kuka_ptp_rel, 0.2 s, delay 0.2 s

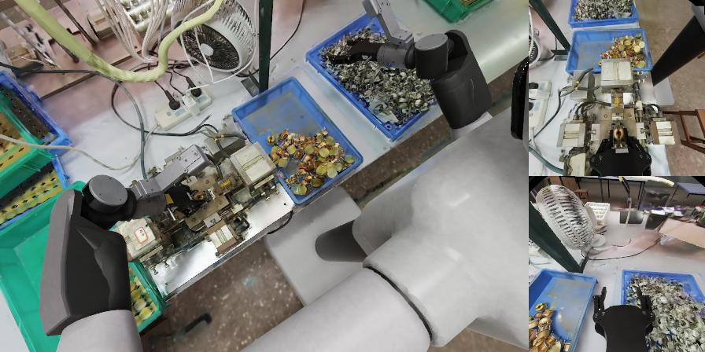R joints -9 14 3 -125 10 61 5, 466 -229 129, 80 10 -59, 14 -99 2, 70. L joints -69 87 90 -99 -25 1 -67, 328 337 94, 2 -44 -90, -100 -1 -1, 24. Camera 110 279 736, 26 -17 -95, -55 -83 0

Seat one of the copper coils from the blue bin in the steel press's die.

L: PTP_REL {A1 0.33, A2 -0.08, A3 0.27, A4 0.69, A5 0.12, A6 -0.65, A7 0.30}
L: GRIP(13.3)
